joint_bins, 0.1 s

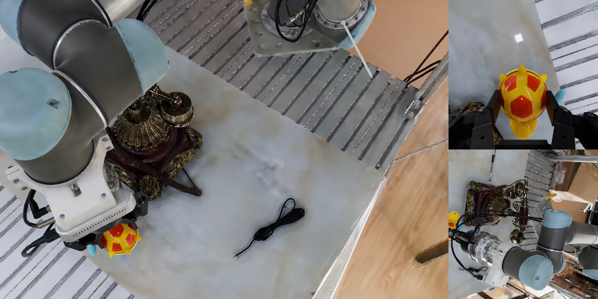R joints -3 -59 66 -96 -90 -71, 705 76 77, -1 0 -100, 94 -34 -1, 59. Camera 767 332 750, -40 -27 -87, -60 80 3

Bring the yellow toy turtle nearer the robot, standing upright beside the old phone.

132 123 134 128 128 132 52
